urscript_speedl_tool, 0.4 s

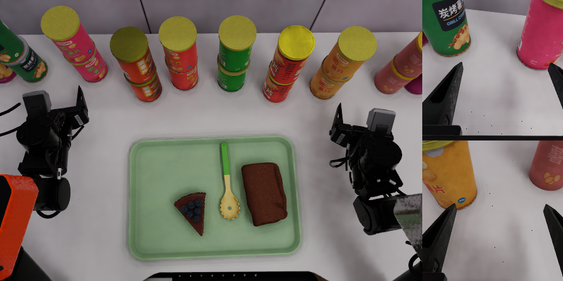R 329 784 254, 15 32 94, 99 0 -16, 84. L -338 782 294, -16 32 94, 99 0 16, 83. Camera 845, 0 97 24, 100 0 0

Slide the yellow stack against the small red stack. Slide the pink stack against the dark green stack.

speedl(in_tool([-0.003, -0.062, -0.005, 0.18, -0.02, -0.06]), a=5) # right
rq_move(23) # right
speedl(in_tool([0.001, 0.057, 0.000, -0.18, 0.01, 0.06]), a=5) # left
rq_move(22) # left
